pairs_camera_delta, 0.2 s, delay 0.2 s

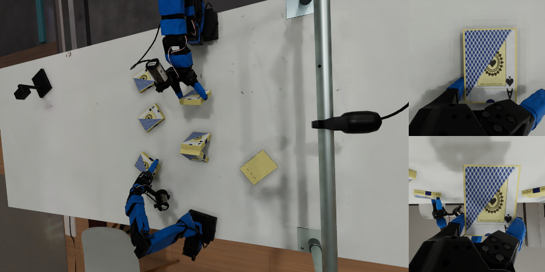R -48 -107 595, 13 80 59, 94 10 -34, 64. L -205 139 770, 3 -27 96, 54 -81 -25, 84. Camera 645, -36 7 -93

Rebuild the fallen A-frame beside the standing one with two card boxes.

R: position x=+0 y=+0 z=+0 rotation rx=+0.0 ry=+0.1 rz=+0.0 grip=-41 | L: position x=+0 y=+8 z=-6 rotation rx=+2.8 ry=-4.8 rz=-0.9 grip=+1
